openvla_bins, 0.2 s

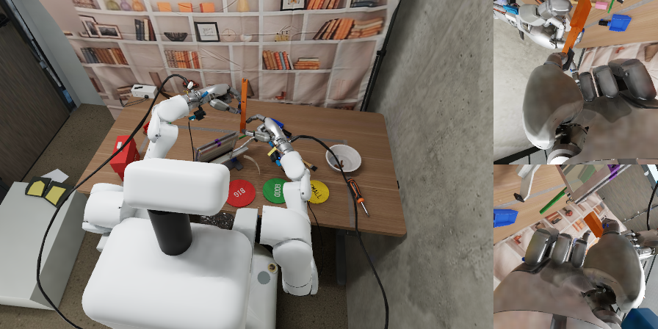R 0 -147 1126, -87 0 50, -33 74 -58, 41, tips -67 -141 232, -62 -191 232, -31 -148 132, -10 -150 128, 9 -157 121. L -20 -205 1061, 70 54 47, 22 -79 58, 5, tips -52 163 212, -54 178 214, -28 156 122, -8 158 118, 12 163 109. Camera 1106, 0 -61 -79

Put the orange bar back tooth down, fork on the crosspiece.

124 128 130 128 128 128 116 128 128 128 128 128 128 128 128 128 128 128 128 128 128 128 128 128 128 128 128 128 0 128 128 128 128 128 128 128 128 128 128 128 128 128 128 128
